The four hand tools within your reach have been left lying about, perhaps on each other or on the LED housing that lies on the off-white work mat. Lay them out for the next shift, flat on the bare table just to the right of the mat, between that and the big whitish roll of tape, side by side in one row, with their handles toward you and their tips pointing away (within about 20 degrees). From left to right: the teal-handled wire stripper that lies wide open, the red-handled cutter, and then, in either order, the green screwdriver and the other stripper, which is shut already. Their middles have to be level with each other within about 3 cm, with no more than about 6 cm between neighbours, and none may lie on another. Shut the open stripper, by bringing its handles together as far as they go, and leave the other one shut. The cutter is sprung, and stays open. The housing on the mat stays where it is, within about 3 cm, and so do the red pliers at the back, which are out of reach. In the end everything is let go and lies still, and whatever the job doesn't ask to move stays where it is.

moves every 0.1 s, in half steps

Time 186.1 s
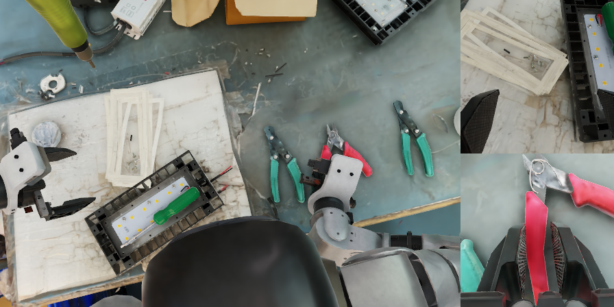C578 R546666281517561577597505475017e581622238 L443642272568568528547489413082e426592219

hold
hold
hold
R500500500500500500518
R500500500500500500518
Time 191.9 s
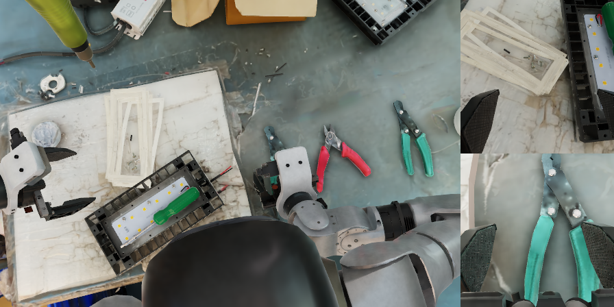C578 R521663279478572566597508524066e577621251 L443642272568568528547489413082e426592219

R530526517504506484500
R530526517502506484460
R528526516502506484460
R524524514502504486460
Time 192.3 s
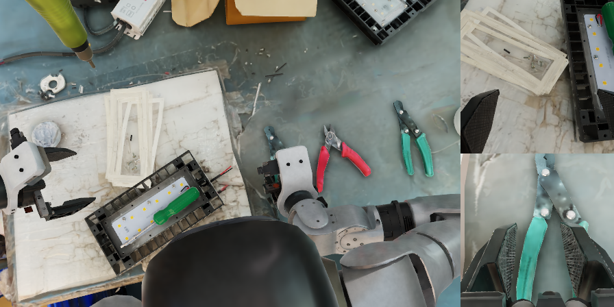C578 R523664280481572567597505523027e577621252 L443642272568568528547489413082e426592219

R519518509501504490467
R511510506501502494480
R515508506501504494500
R514508504501504494500
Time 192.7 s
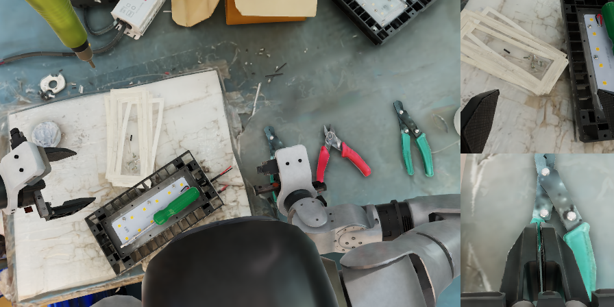C578 R522665280480572567597505523000e577621252 L443642272568568528547489413082e426592219

R514506504501504494500
R514506502501504494500
R512506502501502494500
R512506502501502494500
R512506502
R512506502
R512506502
R512506502
R512506502
R512506502
R512506500
R512506502
R512506502
R512506502
R512506500
R512490502
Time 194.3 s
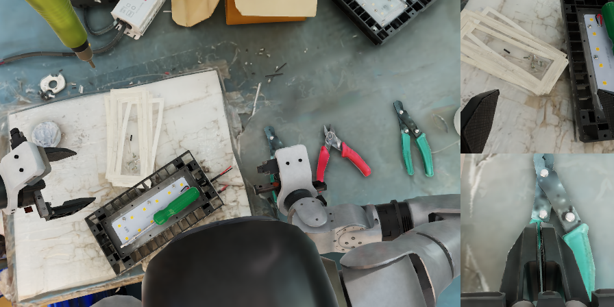C578 R522665280481572567597505523000e577622252 L443642272568568528548489413082e426592219

R512476502
R511478494487504494540
R492484483476500500540
R494494483480500501540
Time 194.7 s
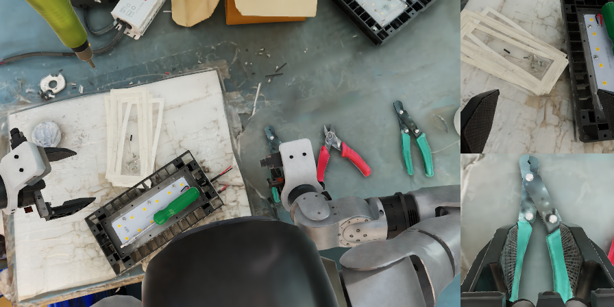C578 R526662280487576563598500520037e577619254 L443642272568568528548489413082e426592219

R495498481478500501539
R496496483478500499526
R494496487482500499511
R496498485482500499500
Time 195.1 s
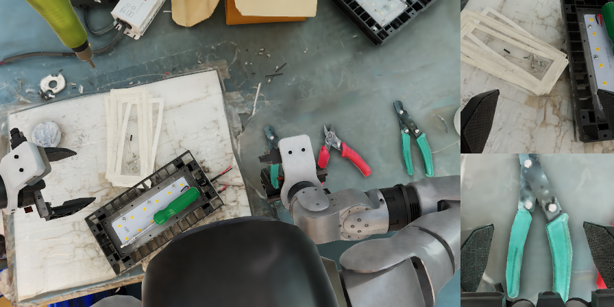C578 R526662279490583555598499519070e577617257 L443642272568568528548489413082e426592219

R496498485482500501500
R494496487482500501500
R494496487484500502500
R493496491490500502500
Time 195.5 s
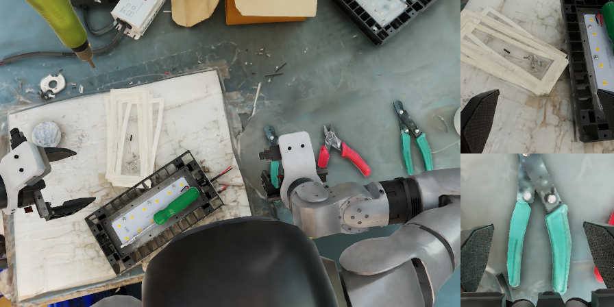C578 R526662277492588547598500517070e576616259 L443642272568568528548489413082e426592219

R493496493495498503500
R494496497
R492496499
R492496499
R492496499
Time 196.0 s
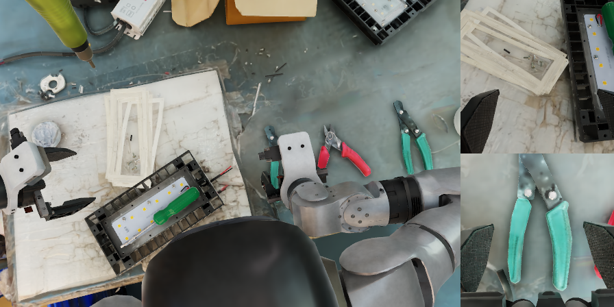C578 R526662276492588546598500518070e576616259 L443642272568568528548489413082e426592219

R492496499
R494498499
hold
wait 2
R500508500
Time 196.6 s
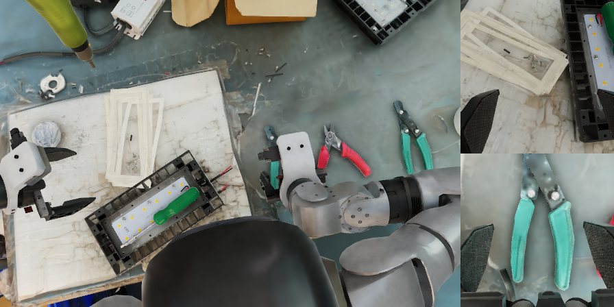C578 R525662276491588546598501518070e576616259 L443642272568568528548489413082e426592219

R502516500
R506520503
R506514503
R504512503500502498500
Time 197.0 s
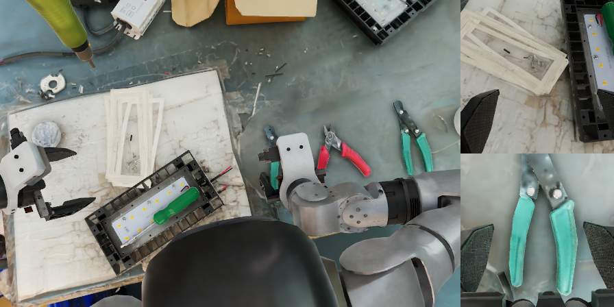C578 R526664276490589545598502518070e576616258 L443642272568568528548489413082e426592219

R504514503
R506516503
R506512501
R504510501
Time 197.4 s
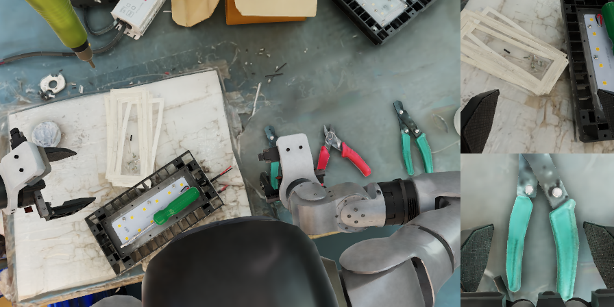C578 R526666277491589545598502518070e576617258 L443642272568568528548489413082e426592219

R504510503
R504510503
R504506501
R504504501
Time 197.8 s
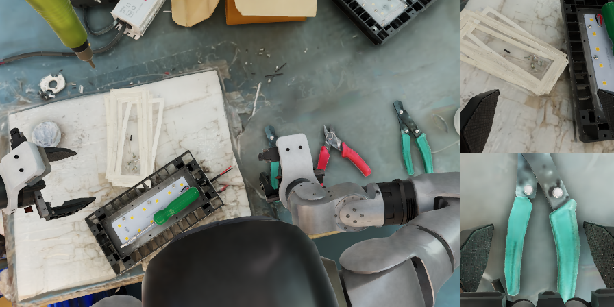C578 R526667277491589545598502518070e576617258 L443642272568568528548489413082e426592219

R504504501
R504502501500502498468
R504502501501502496468
R502502498500502498481
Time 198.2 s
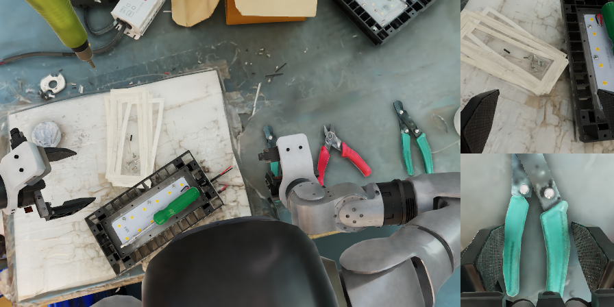C578 R526667277492589546599501517050e576617258 L443642272568568528548489413082e426592219

R500502498500500500489
R500502498500500500489
R500502498500500500489
hold
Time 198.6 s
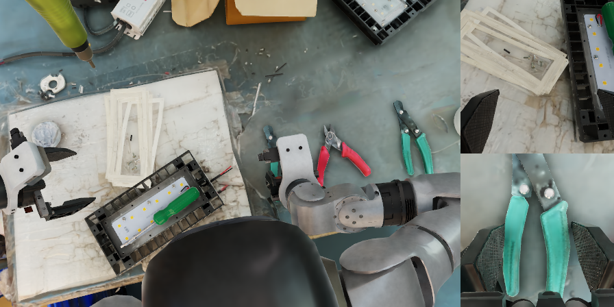C578 R526667277492588546599500517050e576618258 L443642272568568528548489413082e426592219

hold
hold
hold
R500502498498500500517
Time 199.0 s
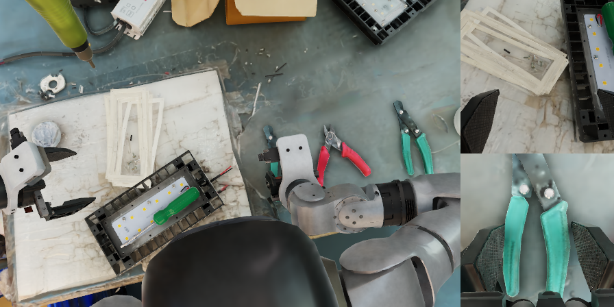C578 R526667277491588546599501517052e576618258 L443642272568568528548489413082e426592219

R500502498498500500517
R502502498498500498512
R502502498
R502500498
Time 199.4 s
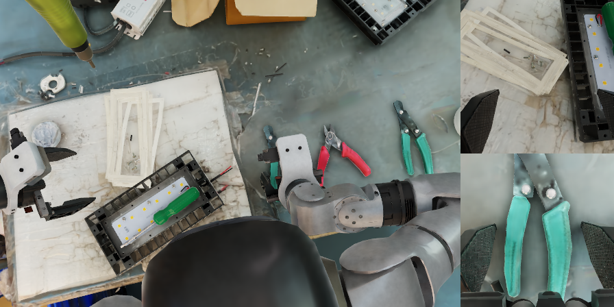C578 R526667277491588546599501517066e576618258 L443642272568568528548489413082e426592219

R502500500
hold
R498468502502498500500
R495436505504496501500
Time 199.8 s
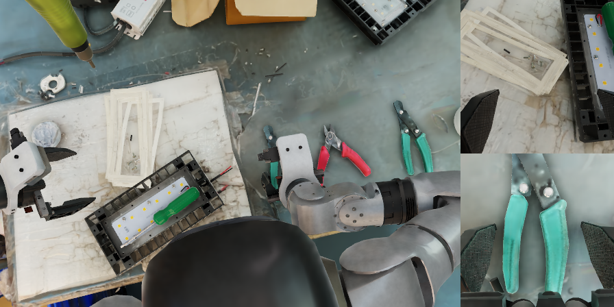C578 R526664277492589546598500518066e576616259 L443642272568568528548489413082e426592219

R477422517511480506500
R466434523517468507500
R460456524519462507484
R456468524521460509484
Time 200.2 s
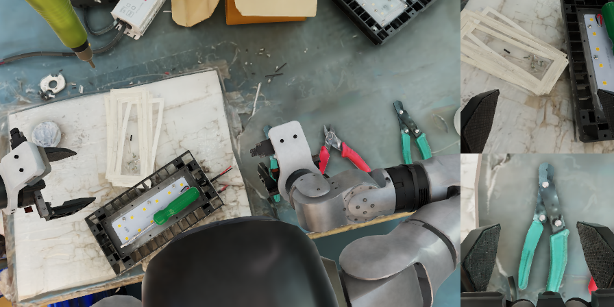C578 R521654281481584551594500535055e576610263 L443642272568568528548489413082e426592219

R456476524519458511491
R459480528521458511500
R457482528519456511500
R458482524519456509500
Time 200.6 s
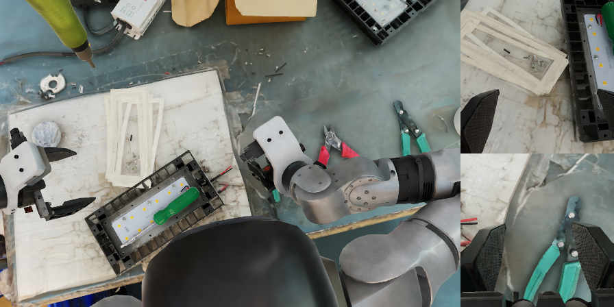C578 R515652283464579550583502555050e576607264 L443642272568568528548489413082e426592219

R456482522517456509500
R459482518515456510500
R459482516513456508500
R460482512511456508500
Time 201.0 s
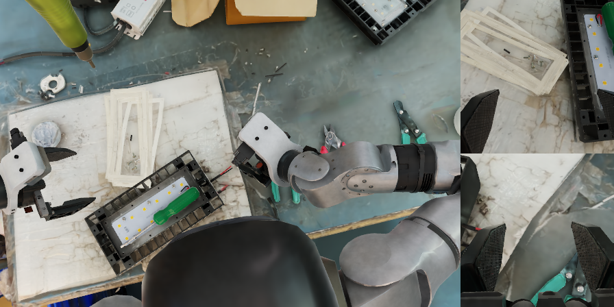C578 R507650285445573541562503578050e576604265 L443642272568568528548489413082e426592219

R458480508509456507500
R459482504509456507500
R457480502507454505500
R460482500508454503500
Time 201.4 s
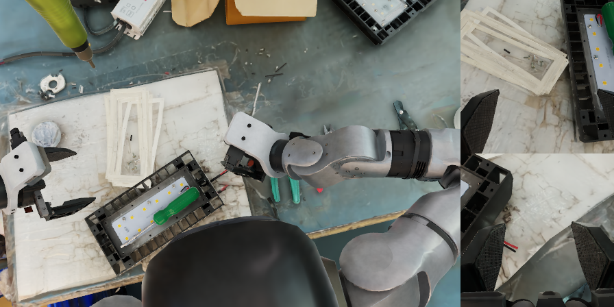C578 R499648283433570525538503593050e573603269 L443642272568568528548489413082e426592219

R460482496506454499500
R463484490505456497500
R466484487503456494500
R468486483503458494500e464504527
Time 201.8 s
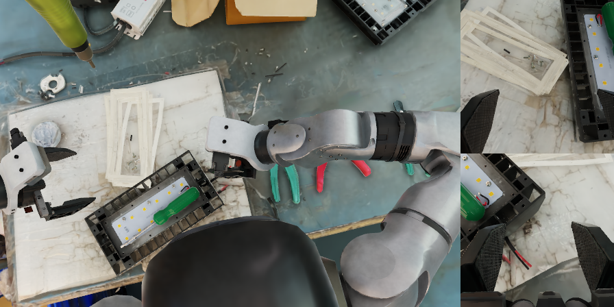C578 R493646279431572505510503599050e567602274 L443642272568568528548489413082e426592219

R466486481505458493500e457502528
R466482481507458493500
R466478483509458491500
R469484475506458487500
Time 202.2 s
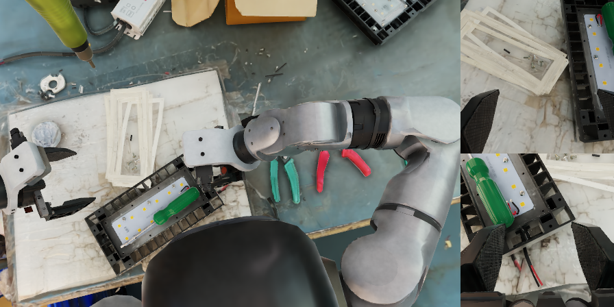C578 R487644273436576486482502598050e559602279 L443642272568568528548489413082e426592219

R470486471508460485500
R472488472508462485500
R474488472510464487500
R475488476510470489500
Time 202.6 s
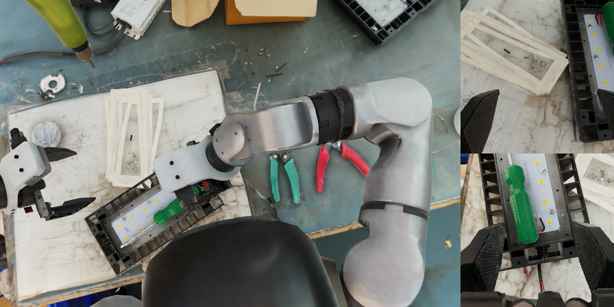C578 R483643267447581475460502592050e549598283 L443642272568568528548489413082e426592219

R479488481509476491500
R485488494507488495500
R486488498508490497500
R484488496508490497500
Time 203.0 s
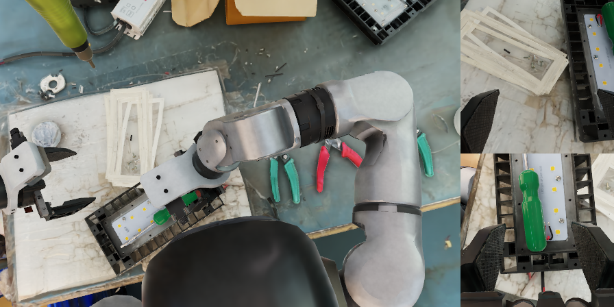C578 R481642262456585471449503586050e542596284 L443642272568568528548489413082e426592219

R483488493508488499500
R484488498506492499500
R486488498506492499500
R484488496506492499500
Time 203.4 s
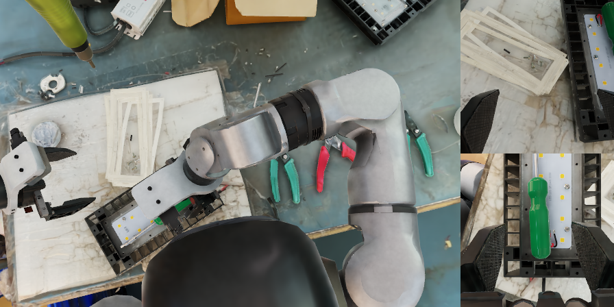C578 R480642260461587470443503582050e538594284 L443642272568568528548489413082e426592219

R484488496506492501500
R484488500506492501500
R487488504506496503500
R489490506505500505500e494502499
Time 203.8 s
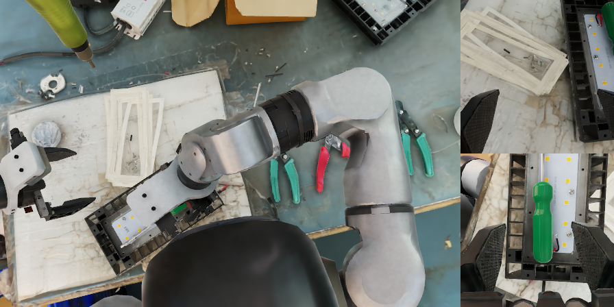C578 R480642259464588469440503580050e535593284 L443642272568568528548489413082e426592219

R489490506505500505500
R487488508505500505500
R487486506505498507500
R491490505
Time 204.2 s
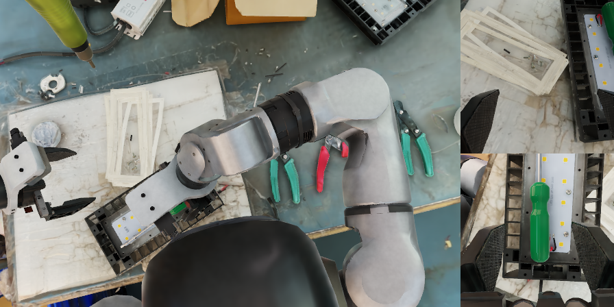C578 R479641259463588471440501580050e535593284 L443642272568568528548489413082e426592219

R493494503
R496496501
hold
hold
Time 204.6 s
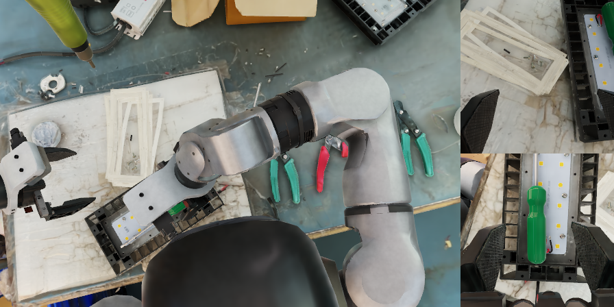C578 R478641260462588471440500580050e535593284 L443642272568568528548489413082e426592219

hold
hold
R504518503495502505481
R507536505490504511481
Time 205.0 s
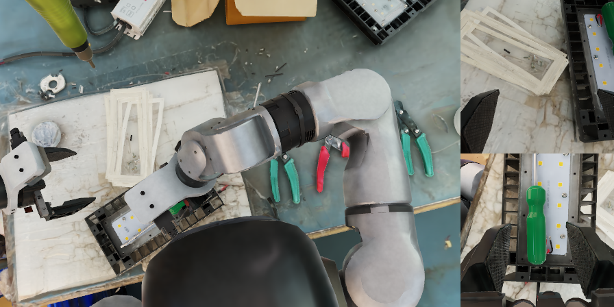C578 R479642260460587470441501581037e536595284 L443642272568568528548489413082e426592219

R507548505492502511490
R504550503497500508500
R500544498
R500540500
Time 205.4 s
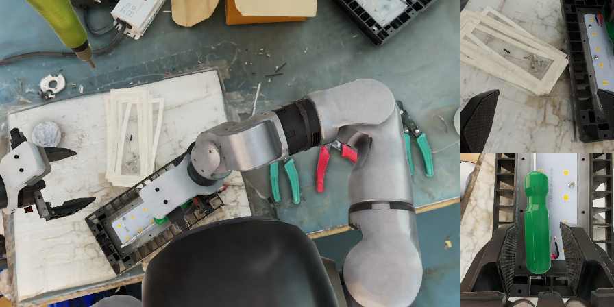C578 R479650260456584468442501581032e540601283 L443642272568568528548489413082e426592219

R500530500
R500524498
R500514498
R500508498
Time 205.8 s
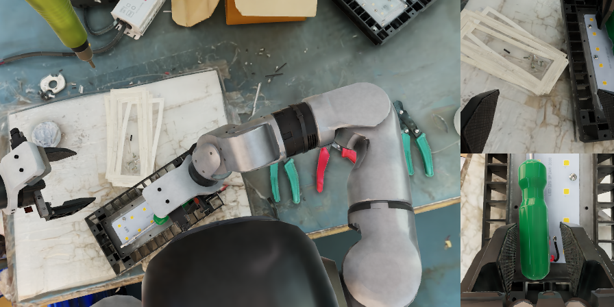C578 R479653261456584469442500582032e540603283 L443642272568568528548489413082e426592219

R501504496
R501504494
R501504494498498500468
R501504494498498500468
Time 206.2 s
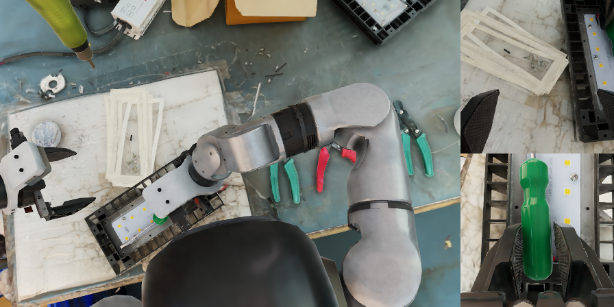C578 R479654261456584468442501582022e540604283 L443642272568568528548489413082e426592219

R500502498500498500479
R500502498500500500479
R500502498500500500479
R500494498
R500486498
R500468498
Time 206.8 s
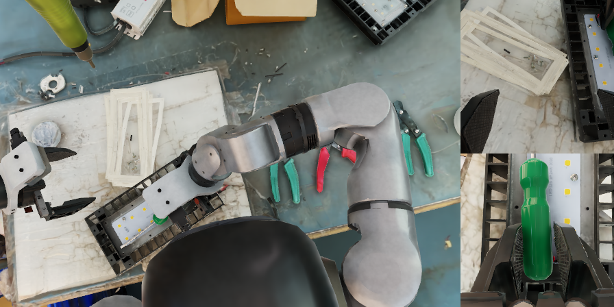C578 R479654261456584468442500581022e540603283 L443642272568568528548489413082e426592219

R500452498
R500438500
R502432500
R502450498
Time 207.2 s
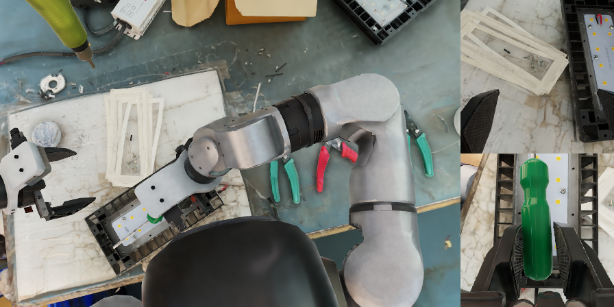C578 R479645261456584469442499581022e540598284 L443642272568568528548489413082e426592219

R502474498e500498500
R502490498e500508500
R500494502
R499494504
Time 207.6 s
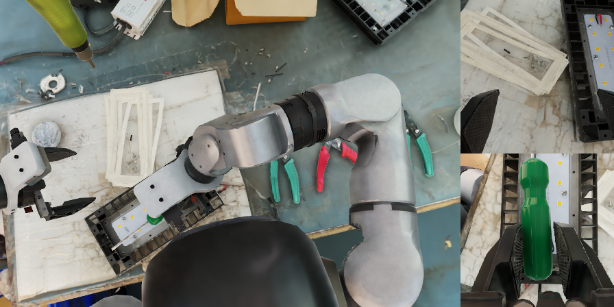C578 R479642260456584468442501581022e540598284 L443642272568568528548489413082e426592219

R500494502
R500494502
R500496502
hold
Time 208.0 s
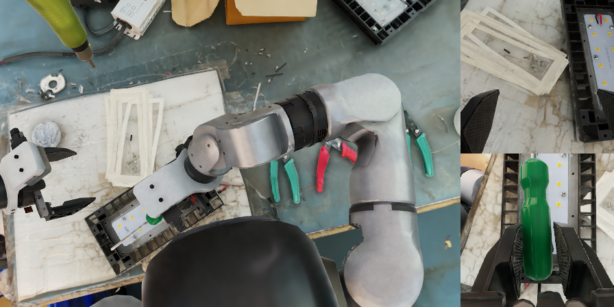C578 R479641260456584468442500581022e540598284 L443642272568568528548489413082e426592219

hold
hold
R519498505500512500490
R537496510500524498490
R559500509498536498490
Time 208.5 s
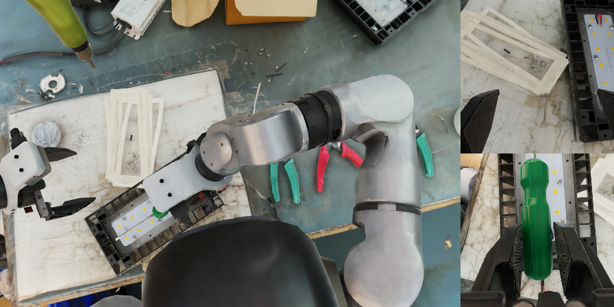C578 R483641263453584474451499587022e545598283 L443642272568568528548489413082e426592219

R568502504498540498490
R574504505498542498490
R573504501496540497490
R573506501496542497490
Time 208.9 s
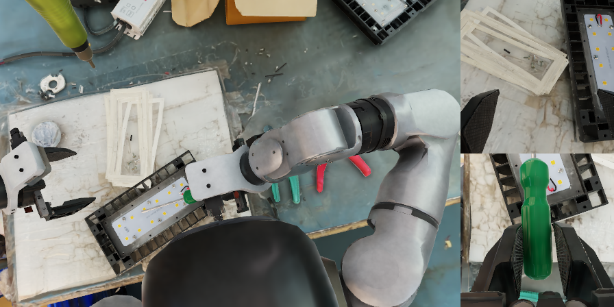C578 R495642265449585486473499596022e557600280 L443642272568568528548489413082e426592219

R571508500496542497490
R567506500496542499490
R566506502496542499490
R564506501496542501490
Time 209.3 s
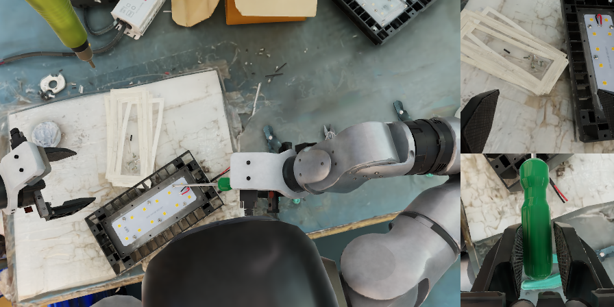C578 R511643268450586503505499600022e573595268 L443642272568568528548489413082e426592219

R564506503496542501490
R562504507497542504490
R560504515497542504490
R531498507501524504490
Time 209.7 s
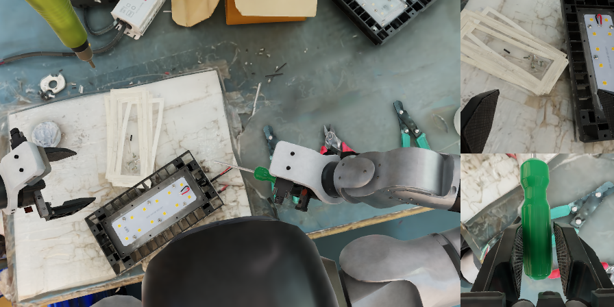C578 R524645270455588514533502594022e581584252 L443642272568568528548489413082e426592219

R529496510503522507490
R514498502501512508490e440394483
R510498503503508505490e444412494
R476492498502496512490
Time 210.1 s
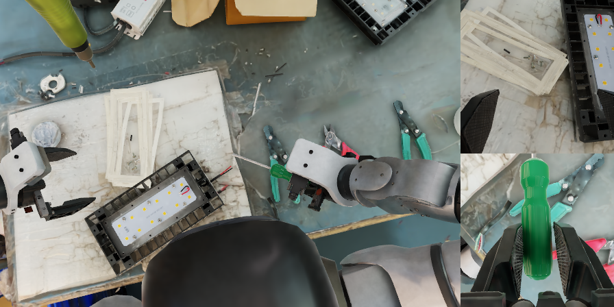C578 R528646271456588518541501591021e574569248 L443642272568568528548489413082e426592219

R477488507506498511490
R499502494
R503506492
R505504493
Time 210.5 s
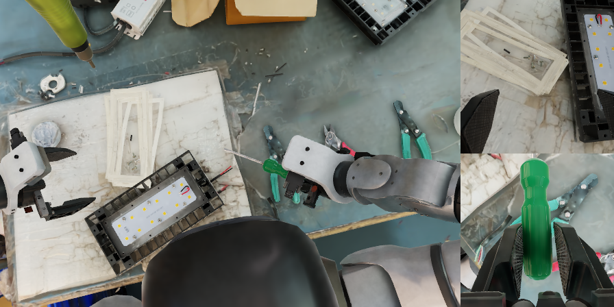C578 R526644272453586520540501592021e574569248 L443642272568568528548489413082e426592219

R503504494
R501502494
R501502496
hold
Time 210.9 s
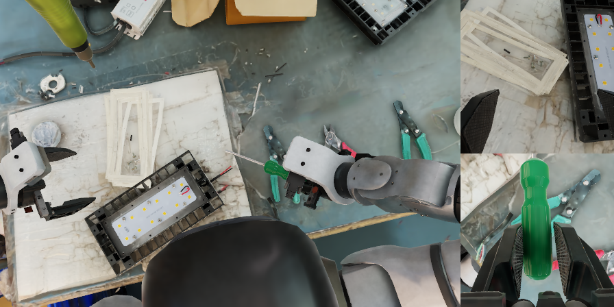C578 R527645271453586519540502591021e574569248 L443642272568568528548489413082e426592219

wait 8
R514506512501508506490
R528510530504518513490
R547516551510528518490
R565522566513538518490e521524493
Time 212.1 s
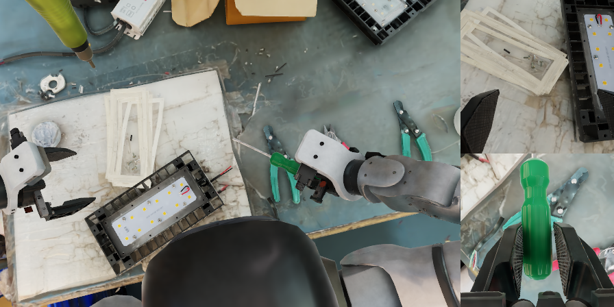C578 R530646275448582526550504587021e576571247 L443642272568568528548489413082e426592219

R575522564516540515490
R580522558514542512490
R588522545513544508490
R589518539513544506490
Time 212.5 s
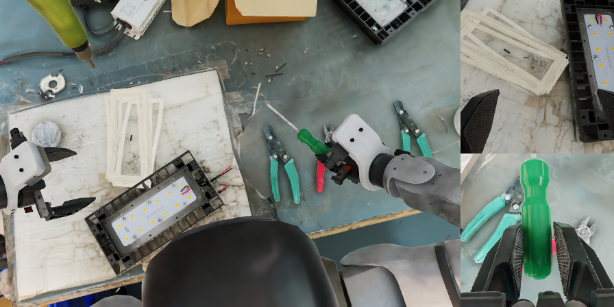C578 R542650283449574544569505572021e578574247 L443642272568568528548489413082e426592219

R595514528512544502490
R596512520510546499490
R598510508505546497490
R597510498503546496490
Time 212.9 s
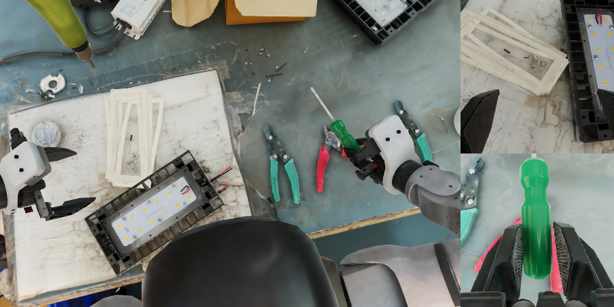C578 R555651285461572558585504552021e579576247 L443642272568568528548489413082e426592219

R597512488499542494490
R594512482497538492490
R584522476495534491490
R573528472493528491490
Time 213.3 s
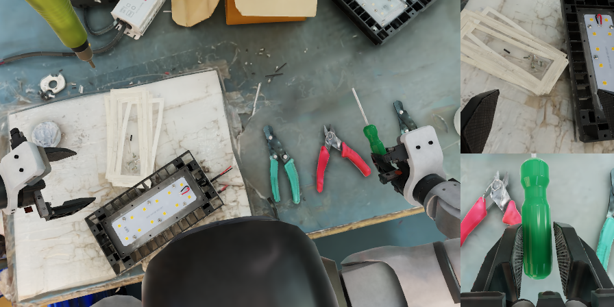C578 R566653283474573563594504534021e580576247 L443642272568568528548489413082e426592219

R556524480495520491490
R547526485497512492490
R538530487497508492490
R536532487497508492490
